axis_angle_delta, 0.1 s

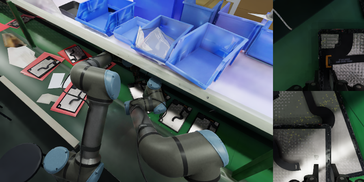R 609 207 26, 13 18 -97, -57 -79 -23, 22. L 735 390 27, -10 -15 -98, -56 -81 18, 19. Camera 51 -115 975, 50 37 -78, 59 -80 0

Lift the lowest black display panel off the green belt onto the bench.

right position: 0.1 0.2 0.4; rotation: 0.80 -0.60 -0.04 0.5; gripper: 2.1
left position: -0.2 -0.2 0.1; rotation: -0.82 0.57 0.06 0.3
